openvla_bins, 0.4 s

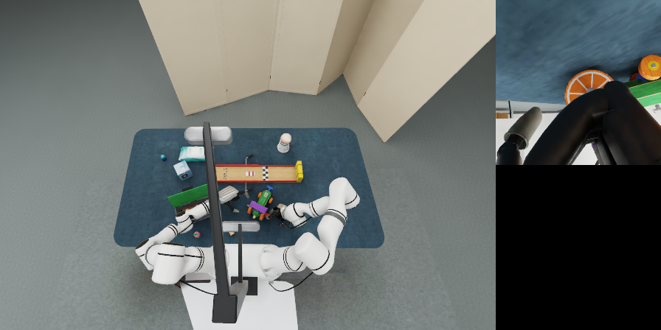R 104 273 1213, -90 20 39, 35 -19 92, 22, tips -17 97 116, -34 122 143, -32 80 87, -42 81 67, -56 83 55. L -33 208 1216, 71 61 35, 59 -79 18, 81, tips -1 79 136, 10 153 145, 18 80 84, 35 78 77, 50 82 63. Camera 1260, -2 -43 -90

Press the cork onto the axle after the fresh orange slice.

128 128 128 128 128 128 9 128 128 128 128 128 128 128 128 128 128 128 128 128 128 128 88 176 102 159 96 208 111 127 137 120 130 114 129 128 128 128 128 128 128 128 128 128
